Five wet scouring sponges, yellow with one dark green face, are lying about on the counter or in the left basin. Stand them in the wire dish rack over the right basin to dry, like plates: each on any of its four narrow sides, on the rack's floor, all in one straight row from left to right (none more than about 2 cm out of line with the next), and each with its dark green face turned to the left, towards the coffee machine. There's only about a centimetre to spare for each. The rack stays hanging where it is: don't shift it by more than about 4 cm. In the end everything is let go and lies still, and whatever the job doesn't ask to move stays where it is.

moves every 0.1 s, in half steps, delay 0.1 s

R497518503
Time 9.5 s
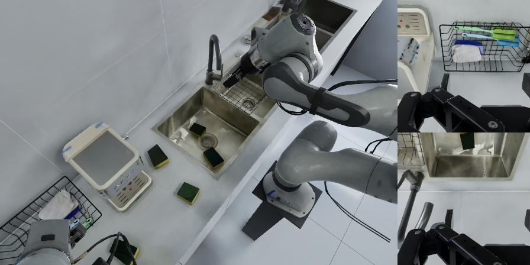C559 R531671410461587530436498423087e636629302 L415671270462588529437499422088e540629186

R492534506
R487570516500500490500
R484592521499500483500
R477610526497500461500
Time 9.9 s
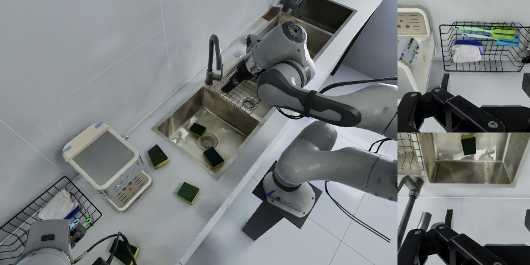C559 R530682412466589529437501423087e632624305 L415671270462588529437499422088e540629186

R479616528498498443500
R473616530498498456500
R471616531496496480500
R483622529496494498500
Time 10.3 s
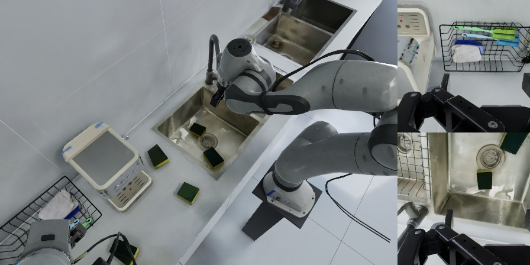C559 R525708417494596526441517421087e609607321 L415671270462588529437499422088e540629186

R477624526497494503500
R473626530498494507500
R473626530499494511500
R473626530498494514500
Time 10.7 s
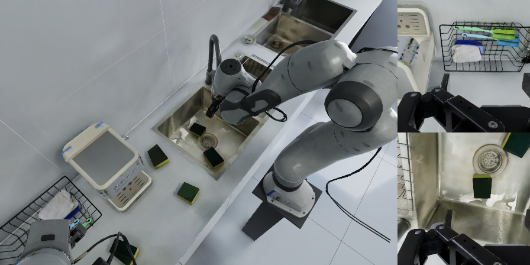C559 R520734422491597523445514418087e590602342 L415671270462588529437499422088e540629186

R474624529497494515500
R471624528497494515500
R470624529498494517500
R470620527498494514500
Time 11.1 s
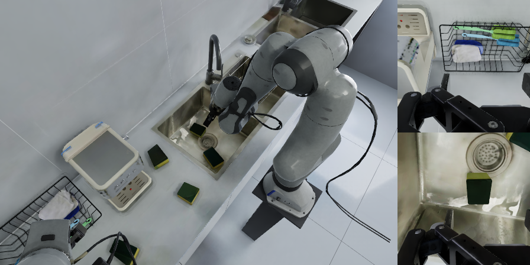C559 R515761427480596520447506415087e570610371 L415671270462588529437499422088e540629186

R471616528498494514500
R473594524499494511500
R477578519499496508500
R484546513
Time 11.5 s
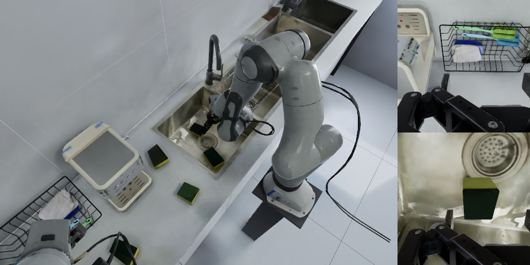C559 R510784431471594518450501413087e558628394 L415671270462588529437499422088e540629186

R485528507
R494512502
R498504501
hold
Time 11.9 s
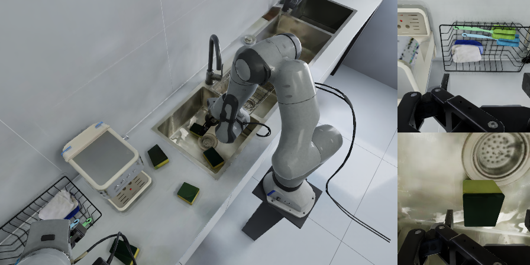C559 R508789433470594517450500413087e555635398 L415671270462588529437499422088e540629186

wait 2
R494514505
R489526509
R479548515501500502500
R475558517
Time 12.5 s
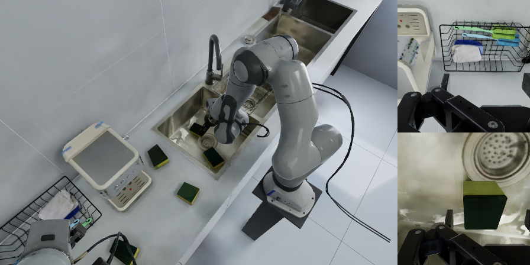C559 R507793434470594517450500413087e553638400 L415671270462588529437499422088e540629186

R477560516
R480554516
R486538511
R491528508
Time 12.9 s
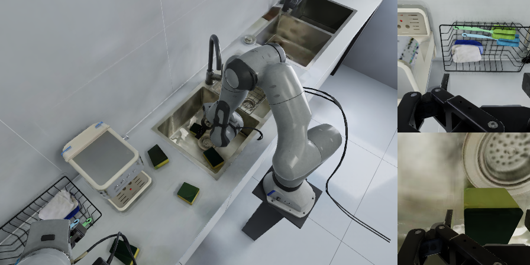C559 R503804436469593518450500413087e549649404 L415671270462588529437499422088e540629186

R495512504501500502460
R497504503500500500460
R498500501500500500460
R498500501500500500460
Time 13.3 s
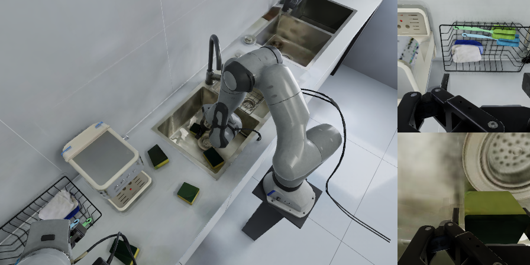C559 R502807437469593518450500413068e547652405 L415671270462588529437499422088e540629186

R500500500500500500460
R500500500500500500460
R500500500500500500460
R500500500500500500460
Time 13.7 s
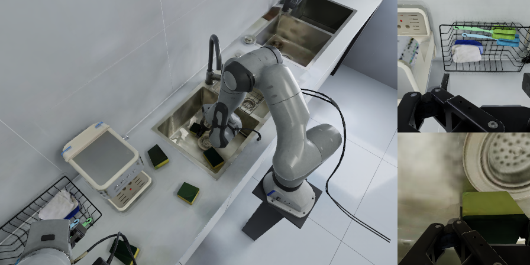C559 R502807437469593518450500413058e548652405 L415671270462588529437499422088e540629186

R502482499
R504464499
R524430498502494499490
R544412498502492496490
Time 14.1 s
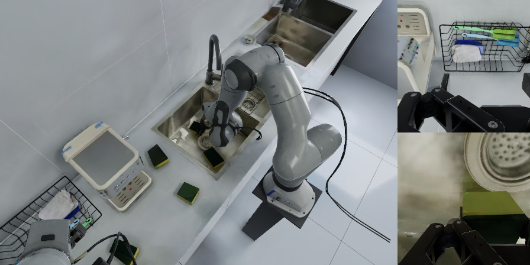C559 R502802437469593518451501413058e550647403 L415671270462588529437499422088e540629186

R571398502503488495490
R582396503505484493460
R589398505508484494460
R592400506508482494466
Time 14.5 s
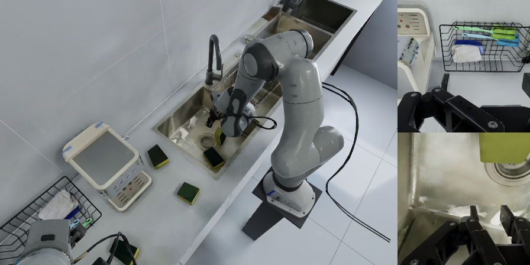C559 R516781439470593520460506409030e562629397 L415671270462588529437499422088e540629186

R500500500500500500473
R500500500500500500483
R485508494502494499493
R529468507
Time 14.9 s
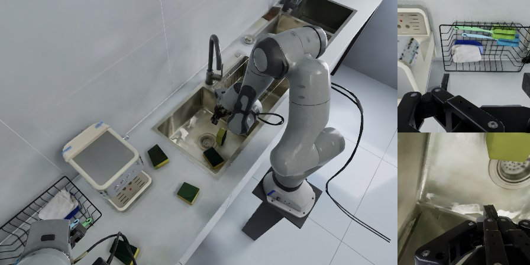C559 R520775438470593520465509407000e568623394 L415671270462588529437499422088e540629186

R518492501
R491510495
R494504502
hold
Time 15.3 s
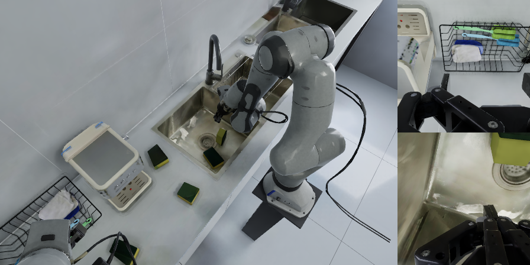C559 R523773439471593521465510407000e571620391 L415671270462588529437499422088e540629186

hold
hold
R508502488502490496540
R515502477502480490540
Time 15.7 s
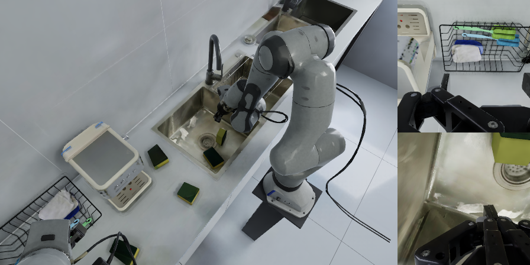C559 R523773439471594521466510406002e571620391 L415671270462588529437499422088e540629186

R520504474504460479540
R520504476506444469540
R519504482505434468540
R516506479502428468540
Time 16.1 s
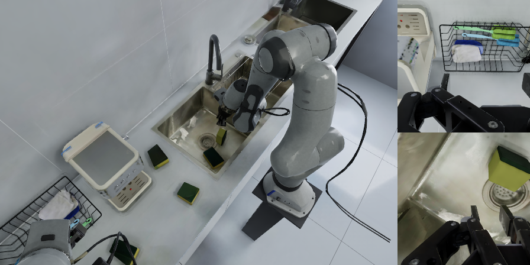C559 R527774433481597515502516401037e571618388 L415671270462588529437499422088e540629186

R520508484497424471540
R517510486496424475536
R512514483492424483527
R507518484488424489517
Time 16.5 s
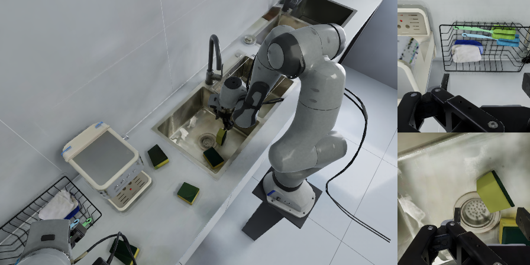C559 R531776429495600507560509420075e576616388 L415671270462588529437499422088e540629186

R506518488488436494508
R506516495490448498500
R499514493493466498500
R496514495496480498500
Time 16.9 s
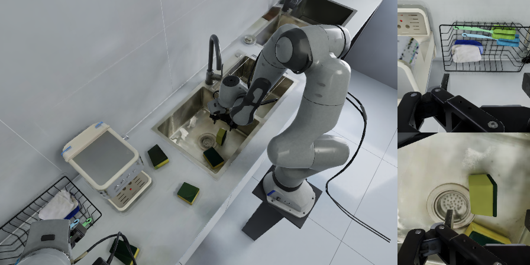C559 R533779427499600499589501454087e582619393 L415671270462588529437499422088e540629186

R497508500499490498500
R500504500
hold
hold
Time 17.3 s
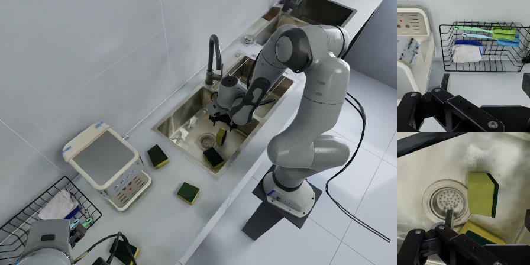C559 R533780426500600497591499460087e582620395 L415671270462588529437499422088e540629186

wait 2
R500514500501498502481
R499528498503498500481
R496550498506500501484
R494560499504498499494
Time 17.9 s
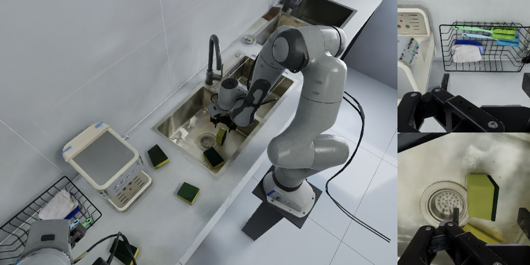C559 R533784426500600499592500460071e580623397 L415671270462588529437499422088e540629186

R497562503
R498558504
R499540506
R496526501
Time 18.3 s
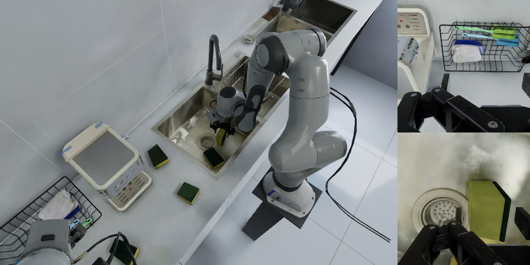C559 R533796426500600500592500461067e572631403 L415671270462588529437499422088e540629186

R497510503501502502460
R500504500501500502460
R500502500500500500460
R499502498500500500460
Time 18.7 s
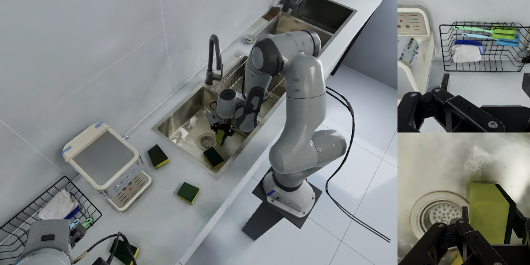C559 R533798426500600500592500461048e570634404 L415671270462588529437499422088e540629186

R497502500500500500460
R499502498500500500460
R499502498500500500460
R499500498500500500460
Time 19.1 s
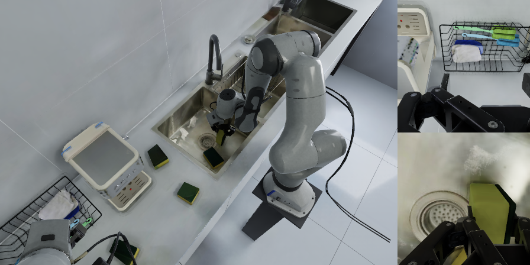C559 R533798426500600500592500461040e569634404 L415671270462588529437499422088e540629186

hold
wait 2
R500482500
R500462500
R507420502502504499490
